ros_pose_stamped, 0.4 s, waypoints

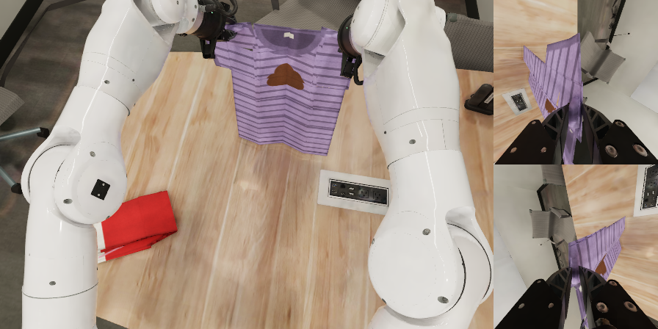R 685 -122 521, 67 15 -73, -74 14 -66, 12. L 711 110 479, 63 -37 -68, 76 14 63, 16. Camera 90 -53 1054, 45 10 -89, 21 -98 0
right_pose: {position: {x: 0.6854, y: -0.1222, z: 0.5205}, orientation: {x: -0.631, y: 0.683, z: -0.186, w: 0.319}}
right_gripper: {position: 0.0116}
left_pose: {position: {x: 0.7115, y: 0.1099, z: 0.4793}, orientation: {x: 0.647, y: 0.649, z: 0.100, w: 0.388}}
left_gripper: {position: 0.0155}

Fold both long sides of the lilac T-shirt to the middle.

right_pose: {position: {x: 0.6953, y: -0.1207, z: 0.5150}, orientation: {x: -0.624, y: 0.686, z: -0.174, w: 0.330}}
right_gripper: {position: 0.0000}
left_pose: {position: {x: 0.7183, y: 0.1148, z: 0.4849}, orientation: {x: 0.647, y: 0.647, z: 0.117, w: 0.386}}
left_gripper: {position: 0.0000}
